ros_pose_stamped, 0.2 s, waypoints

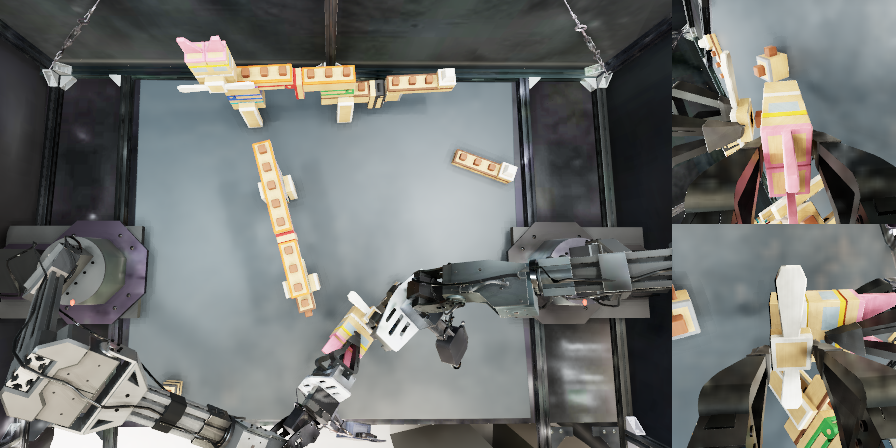R -85 -85 102, -31 38 -87, -65 59 48, 30. L -126 -42 83, 64 -59 -50, -32 39 -87, 31. Camera 0 0 850, 11 -2 -99, 0 -100 2
right_pose: {position: {x: -0.0848, y: -0.0852, z: 0.1016}, orientation: {x: 0.385, y: -0.888, z: -0.243, w: 0.068}}
right_gripper: {position: 0.0305}
left_pose: {position: {x: -0.1261, y: -0.0420, z: 0.0830}, orientation: {x: -0.320, y: 0.804, z: -0.452, w: 0.218}}
left_gripper: {position: 0.0313}

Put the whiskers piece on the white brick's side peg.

right_pose: {position: {x: -0.0858, y: -0.0833, z: 0.0985}, orientation: {x: 0.385, y: -0.888, z: -0.242, w: 0.068}}
right_gripper: {position: 0.0000}
left_pose: {position: {x: -0.1260, y: -0.0422, z: 0.0832}, orientation: {x: -0.320, y: 0.804, z: -0.452, w: 0.218}}
left_gripper: {position: 0.0000}
